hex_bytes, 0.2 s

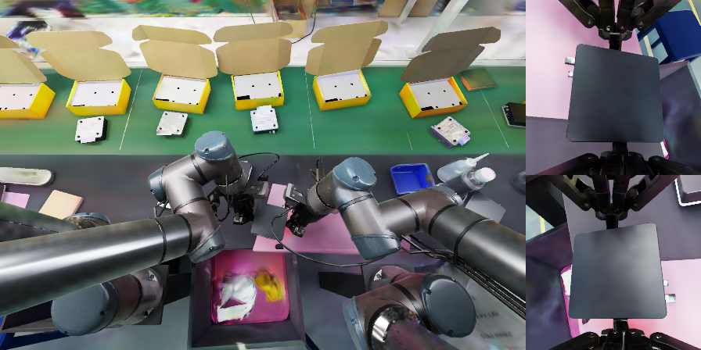R 82 688 124, -35 92 -17, 25 26 93, 0. L -40 689 144, 22 92 -32, -24 -26 -93, 0. Camera 750, 0 92 39, 100 0 0

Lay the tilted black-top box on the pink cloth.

7A180E827800800800FFF82C7F2853800800800FFF
